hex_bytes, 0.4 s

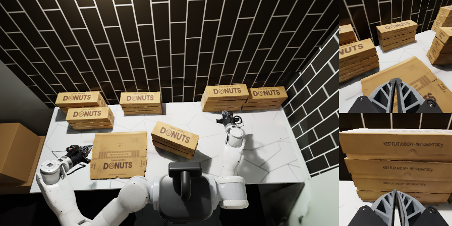R 348 1214 699, -7 37 93, 100 -1 8, 0. L -456 1071 403, 40 57 71, 87 -1 -49, 0. Camera 1348, -2 87 50, 100 2 0

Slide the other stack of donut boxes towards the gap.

3CC46A51DA187EA71DFFF800800800800800800FFF
